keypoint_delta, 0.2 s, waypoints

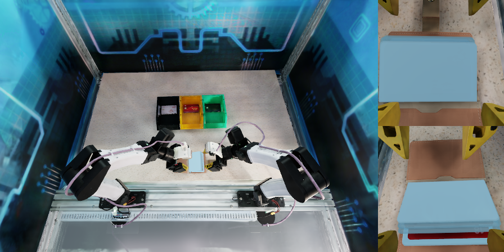R 70 888 336, -83 55 -4, -2 4 100, 65. L -26 889 327, 71 70 -3, 1 -4 -100, 59. Camera 942, -1 86 50, 100 1 0

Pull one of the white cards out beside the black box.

R503495500499500499499495509 L505501502500506507494501516
